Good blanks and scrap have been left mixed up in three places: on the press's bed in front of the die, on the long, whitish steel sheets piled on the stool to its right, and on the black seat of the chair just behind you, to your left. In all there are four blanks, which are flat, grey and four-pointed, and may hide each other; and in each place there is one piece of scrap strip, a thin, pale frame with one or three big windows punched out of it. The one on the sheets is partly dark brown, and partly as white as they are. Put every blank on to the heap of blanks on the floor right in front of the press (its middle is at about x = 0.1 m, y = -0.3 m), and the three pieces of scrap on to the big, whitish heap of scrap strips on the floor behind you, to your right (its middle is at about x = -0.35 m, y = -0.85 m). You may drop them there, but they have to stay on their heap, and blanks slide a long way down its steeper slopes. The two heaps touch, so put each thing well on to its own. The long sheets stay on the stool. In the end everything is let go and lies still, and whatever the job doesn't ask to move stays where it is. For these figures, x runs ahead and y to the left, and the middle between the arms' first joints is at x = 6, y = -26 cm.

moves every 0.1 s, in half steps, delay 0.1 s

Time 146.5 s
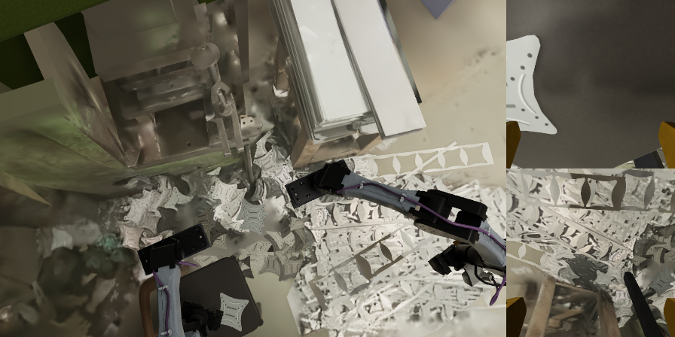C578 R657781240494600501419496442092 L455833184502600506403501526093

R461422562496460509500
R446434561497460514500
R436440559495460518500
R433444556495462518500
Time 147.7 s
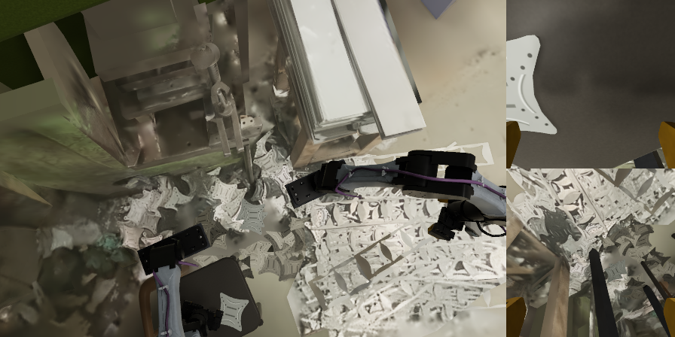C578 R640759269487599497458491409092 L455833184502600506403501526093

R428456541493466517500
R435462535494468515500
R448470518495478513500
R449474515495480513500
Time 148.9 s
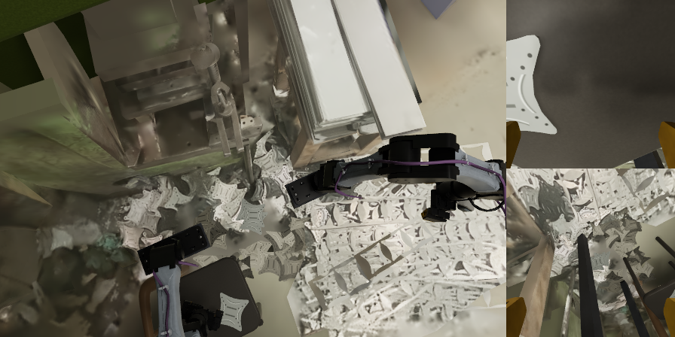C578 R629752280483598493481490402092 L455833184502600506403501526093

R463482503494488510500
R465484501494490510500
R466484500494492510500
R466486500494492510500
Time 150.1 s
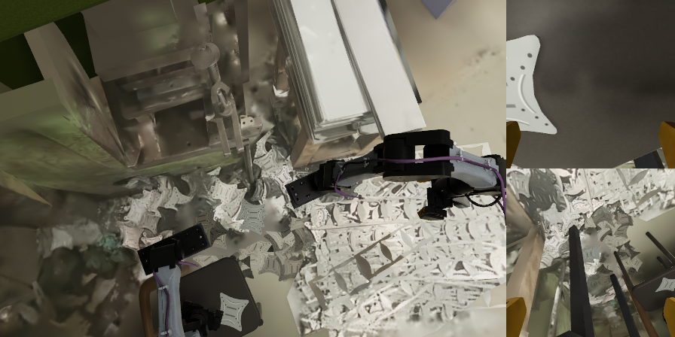C578 R624749280479597489487486402092 L455833184502600506403501526093

hold
R492496510502496501500 L495484502502504501500
R481490521501490503500 L489466502502506501500
R464480538500478504500 L485450501504510501500
R451472550502470505500 L483436493502514501500
R440468554502466505500 L484434485500516500500
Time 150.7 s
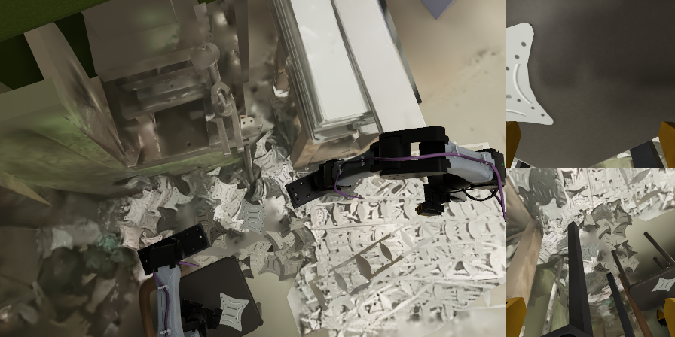C578 R621748285479597487494486401092 L454830186501600509404499527093

R437468553503464508500 L483440489500516500500
R441474546503468510500 L484448496502514501500
R438476544503466510500 L484450502502514501500
R433480545503464510500 L482448502502514501500
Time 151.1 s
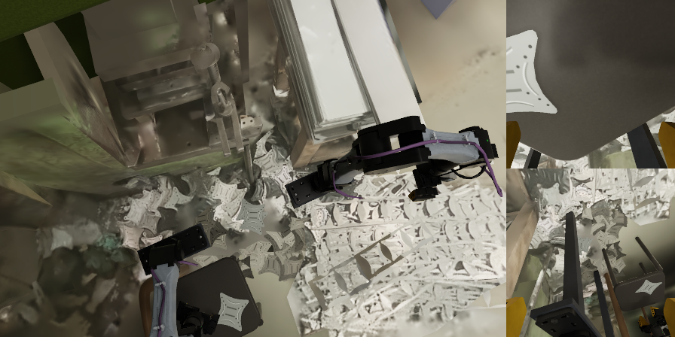C578 R612743293480597485512487402092 L452823184502600509405499532093

R437482540503468510500 L484450498500512500500
R437480540503466510500 L482448495499514502500
R433482540503464510500 L484446498499514502500
R441486535503470510500 L485452501499514502500
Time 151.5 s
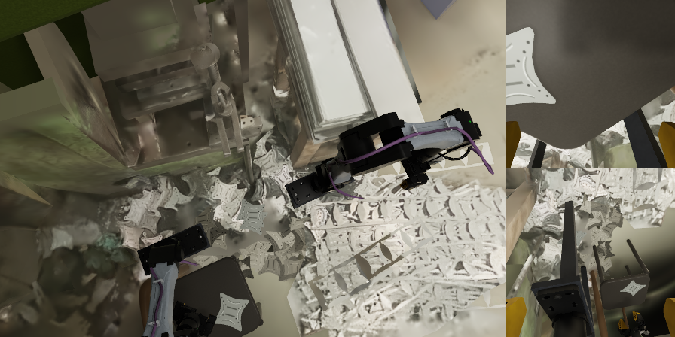C578 R601739301481596481534488407092 L450817185502599510407498536093

R435488535505468510500 L482450502500514500500
R432490538506466511500 L480448503502516501500
R440494533505472510500 L483454500500514500500
R437492536506470511500 L480450501499514502500
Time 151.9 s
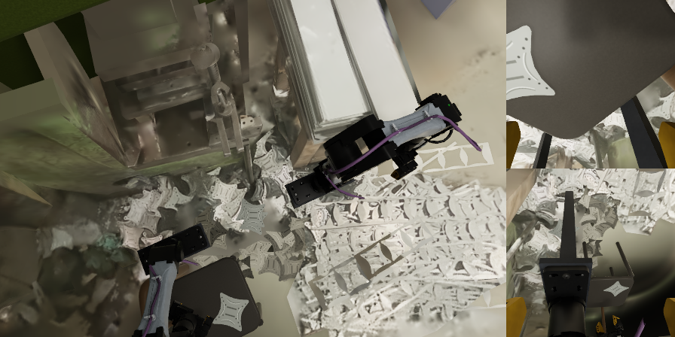C578 R592737306484596477554489416092 L448811186502599511409497541093

R429494539508466512500 L479448505501514503500
R440496533508474512500 L481456504501514503500
R435496530508472512500 L480452503499514502500
R430498531508468514500 L476448508501516503500
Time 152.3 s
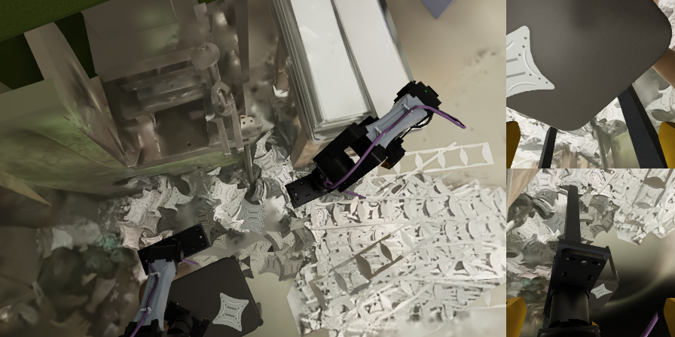C578 R583736311488596476570491429092 L446805186502599512411497545093

R416498534509458514500 L470440512501518503500
R412498532511458517500 L469438509501518503500
R410498527509460516500 L469440514501518503500
R410498523508460518500 L467442519503518503500
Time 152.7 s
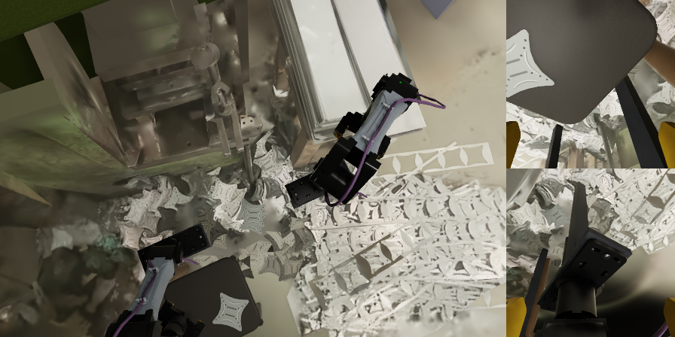C578 R572735316492597476587495451092 L443798187503599511414496552093

R409498518508462518500 L465442523503518503500
R411496513506464517500 L463442522502518505500
R410494506505464519500 L463444522502518505500
R410492499504466519500 L462446522502518505500
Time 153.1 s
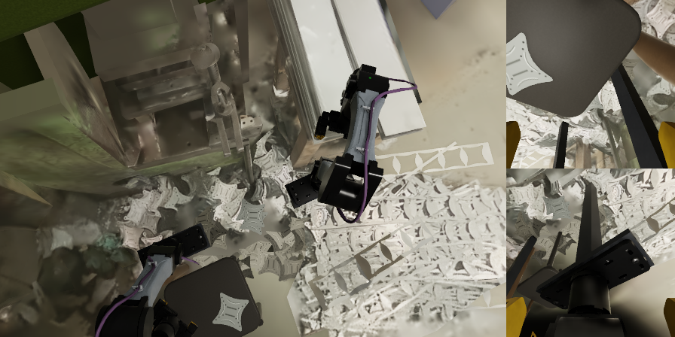C578 R559735319495598478598501479092 L439790188504599511419496558093

R413490492504466519500 L458448525502518505500
R413488488504466519500 L456448526502518505500
R417488481501466520500 L456448526502516507500
R419486477501466520500 L457448528503514508500
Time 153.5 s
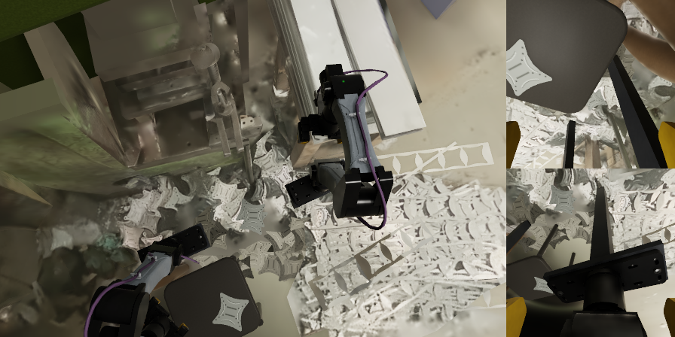C578 R546733317496598481600506508092 L433783190505599511425496566093

R421482471501466520500 L457450528503514508500
R422480470501464520500 L455450528503514508500
R423478466499464519500 L453450527502514507500
R424474464499464519500 L454450525500512506500
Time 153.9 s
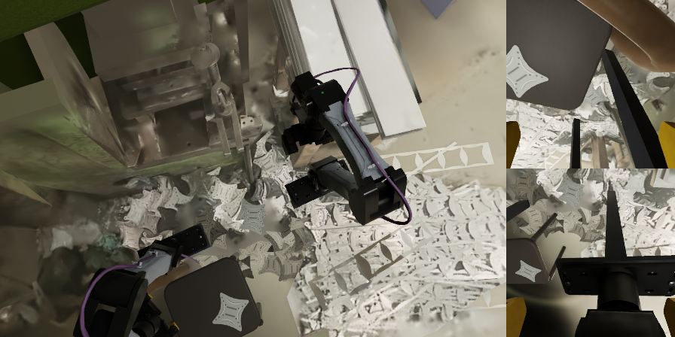C578 R537732313496598482594510532092 L429778193505599512431495572093

R425472462499464519500 L453448522499512508500
R425472460498466521500 L453448521499512508500
R427474455498464521500 L453448521499512508500
R426476452498464523500 L453448521497512507500
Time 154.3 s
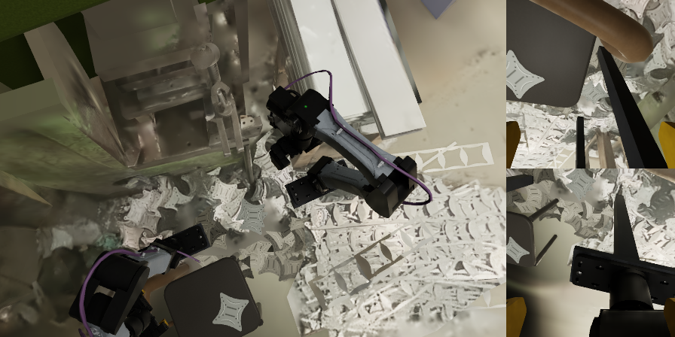C578 R528730305498598481578514561092 L423771197505599512438494579093

R423480449496464522500 L453446521496512509500
R420482447496464522500 L455446523496512509500
R415486441496464522500 L454446525496514509500
R413490436494462521500 L455448528496514509500
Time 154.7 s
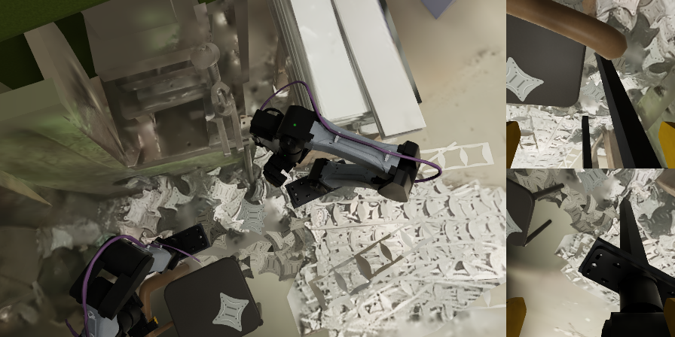C578 R523728296499598480560516578092 L418766200506599511445494583093

R413496430492464521500 L457448528496514509500
R414498424489464522500 L459448529496512509500
R425496443490478520500 L468458522497508507500
R425498439488480519500 L470462523499508508500
